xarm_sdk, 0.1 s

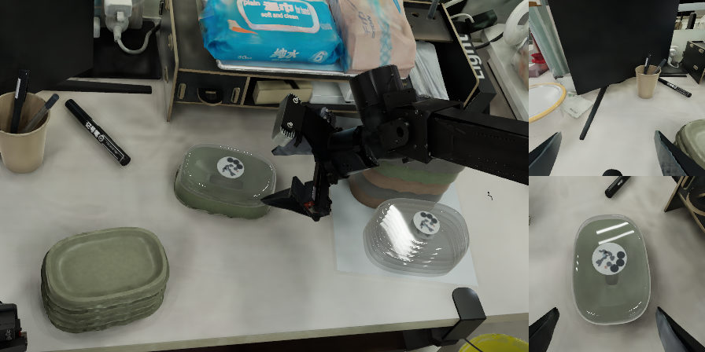R 442 -77 61, 24 65 -72, 94 -35 0, 87. L 244 329 142, 98 13 -13, 12 -99 -4, 88. Camera -105 192 772, 59 -27 -76, -17 -96 21
right.set_servo_cartesian([442.3, -77.3, 60.8, -179.9, -43.7, 69.6])
right.set_gripper_position(842)
left.set_servo_cartesian([243.7, 328.5, 142.4, -162.3, -82.4, -10.6])
left.set_gripper_position(850)

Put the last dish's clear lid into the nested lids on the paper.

right.set_servo_cartesian([447.8, -71.2, 43.0, -180.6, -43.9, 73.1])
right.set_gripper_position(850)
left.set_servo_cartesian([243.7, 328.3, 142.6, -162.3, -82.4, -10.6])
